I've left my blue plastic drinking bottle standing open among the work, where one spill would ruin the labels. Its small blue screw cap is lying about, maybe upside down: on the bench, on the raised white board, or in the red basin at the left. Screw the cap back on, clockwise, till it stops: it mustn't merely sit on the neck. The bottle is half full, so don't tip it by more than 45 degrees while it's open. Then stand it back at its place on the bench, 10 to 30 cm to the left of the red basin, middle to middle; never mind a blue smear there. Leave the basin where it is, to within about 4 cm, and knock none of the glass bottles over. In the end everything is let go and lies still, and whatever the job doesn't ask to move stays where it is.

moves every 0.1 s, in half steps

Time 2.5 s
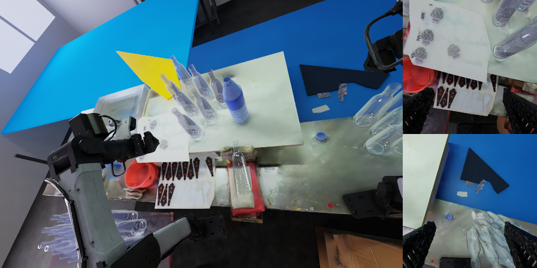C555 R575602332492588547599500516094 L399603308494589546599499514094

L531508503501506502460
L560514508503514503460
L604528508505522503478
L627526505511524504500
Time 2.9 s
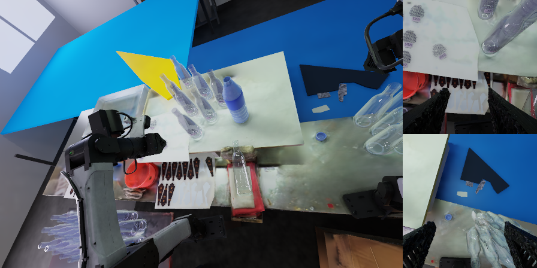C555 R575602332492588547599500516094 L409608309499590544600500504055

L636528500517522505500
L633528502520520502500
L627532505520514502500
L627534507521512501500
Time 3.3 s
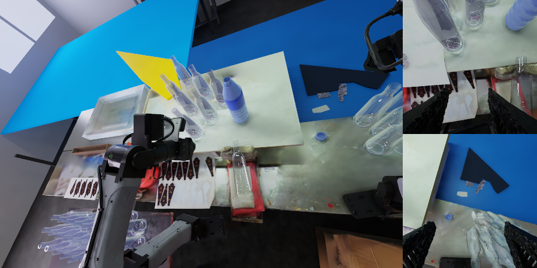C555 R575602332492588547599500516094 L438617307507589546598502480055

L631532512522508498500
L631530515523506497500
L633526521523502494500
L637532526521500494500
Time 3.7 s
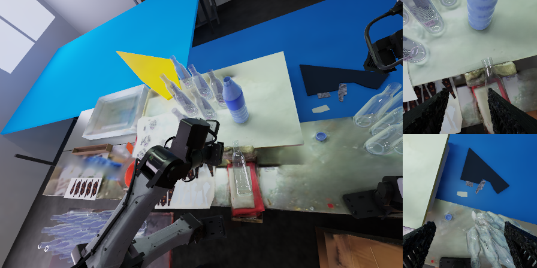C555 R575602332492588547599500516094 L458623305513586549595504468055

L641534527518498493500
L644528528518496493500
L648522527518494490500
L652510529520494489500
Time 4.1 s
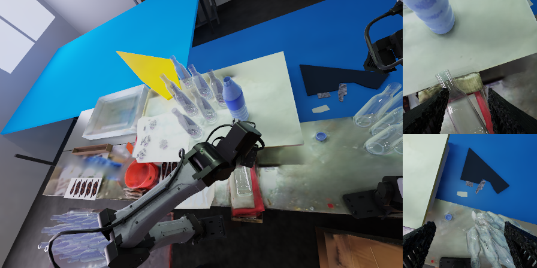C555 R575602332492588547599500516094 L484635305514585550592508461055

L657494532523492484500
L659492531523490484500
L658498526520486484500
L658506523519484485500
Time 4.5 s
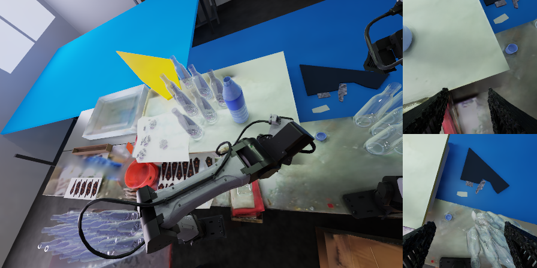C555 R575602332492588547599500516094 L510639307518582555592507461055

L653514520517482486500
L649522518517480489500
L639538516517474489500
L628556515516470492500
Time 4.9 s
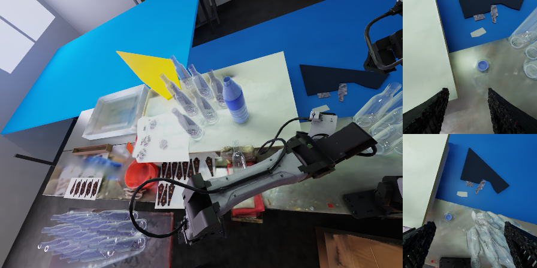C555 R575602332492588547599500516094 L534644308520578560594503465055

L583582510515466496500
L547600511513462497500
L508588509510464500500
L499564514512470498500
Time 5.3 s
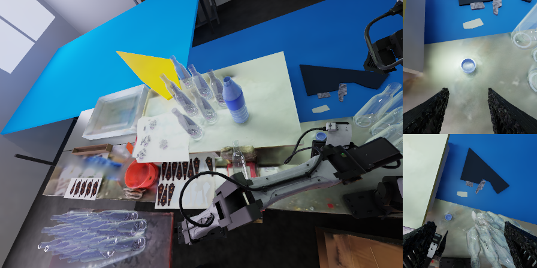C555 R575602332492588547599500516094 L546663308511575565598503479055

L494524512512478496500
L499498511512486496500
L502490509510490497500
L502492506509492498500
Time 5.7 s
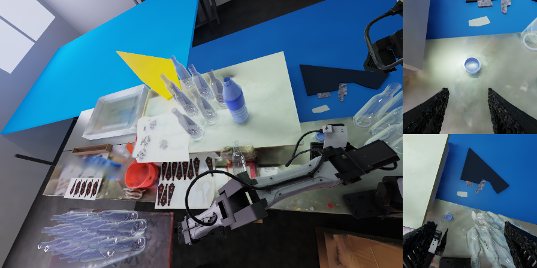C555 R575602332493588547599500516094 L545665309509574566599502485055

L502494506509494498500
L504494505507494499500
L503496503507496499500
hold
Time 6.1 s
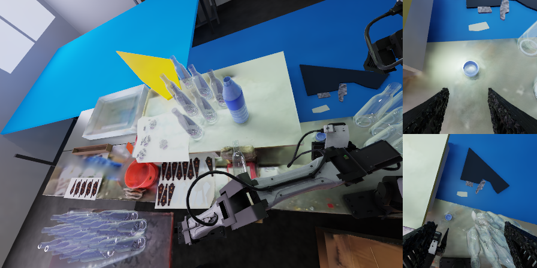C555 R575602332493588547599500516094 L546664309509572569599501487055

L496504501
L496506501
L497508500
L497508500
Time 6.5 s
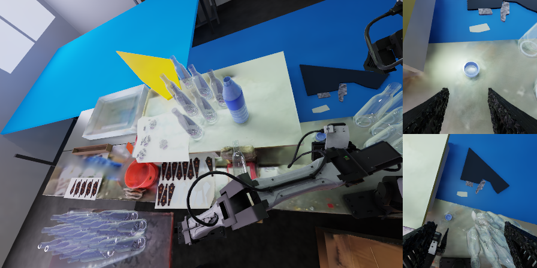C555 R575602332493588547599500516094 L546664309508571570599501487055

L497506500
L497504500
hold
hold
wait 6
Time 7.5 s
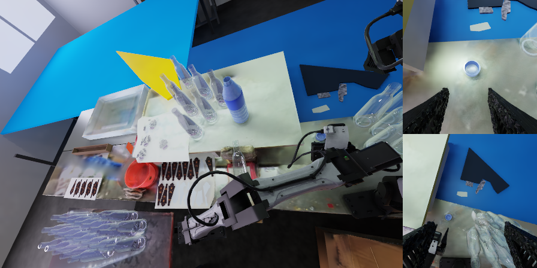C555 R575602332493588547599500516094 L546664309507571570599502487055

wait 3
L506500511
L511504520
L516510533
L524512542
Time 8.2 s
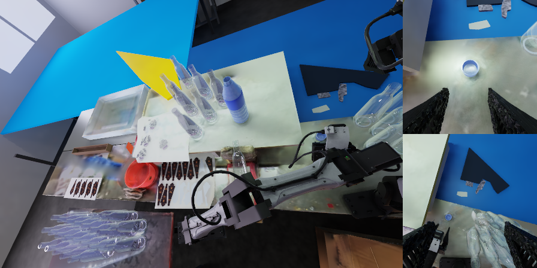C555 R575602332493588547599500516094 L547667310507571570599502487055

L518516550
L512518550
L508518542
L516518536
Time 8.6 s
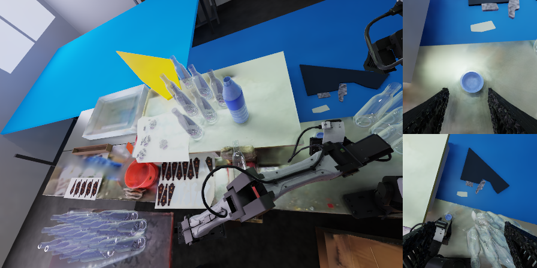C555 R575602332493588547599500516094 L547671317505571570599505489055

L520510528498504494500
L522504524498504494500
L517496517498504494500
L516492513498504494500
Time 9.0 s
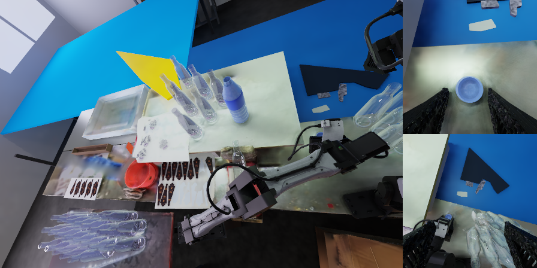C555 R575602332493588547599500516094 L548674319505571570599504488055

L512492511499504496500
L512490511499504496500
L510492510
L510492510
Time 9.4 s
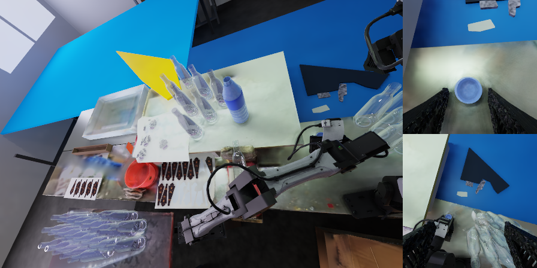C555 R575602332493588547599500516094 L548674319506571570599504487055

L509492508
L508492507
L505496503
hold
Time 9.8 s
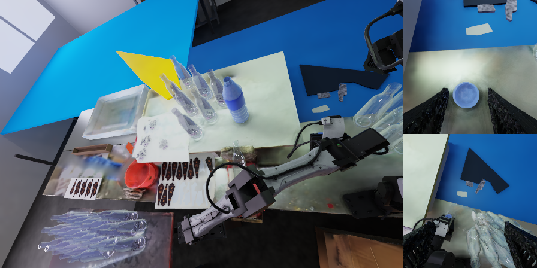C555 R575602332493588547599500516094 L549672320508572569599502486055

hold
hold
hold
hold
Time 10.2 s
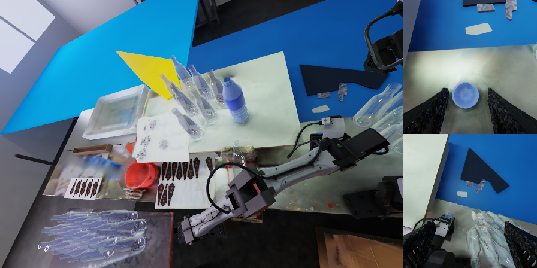C555 R575602332493588547599500516094 L549673320508572569599502486055

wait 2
L500500500500498500494
L500500500500498500494
L499500498500500500488
L495502497498500501488
